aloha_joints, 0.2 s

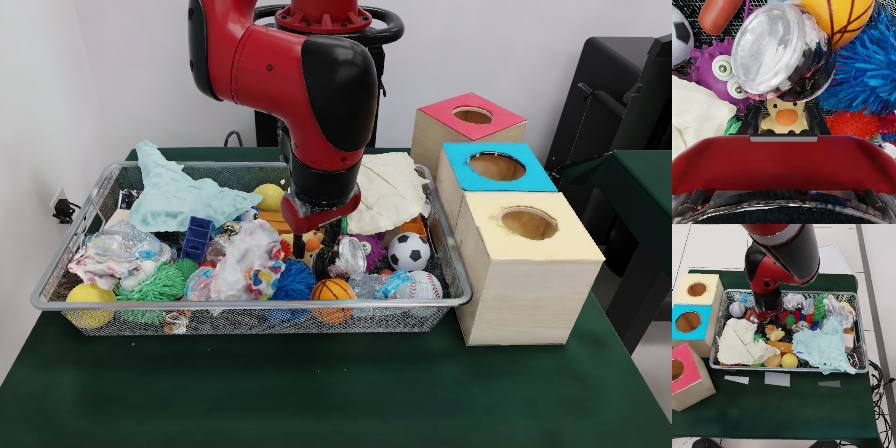R joints -9 -17 -13 80 9 41 48, 609 -39 53, -21 -5 -98, 50 -86 -7, 45. Camera 1177 -68 521, -79 8 -61, 7 100 4
[-0.152, -0.293, -0.220, 1.389, 0.163, 0.713, 0.837, 0.97]

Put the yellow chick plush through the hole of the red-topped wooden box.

[-0.154, -0.288, -0.219, 1.380, 0.164, 0.718, 0.835, 1.00]
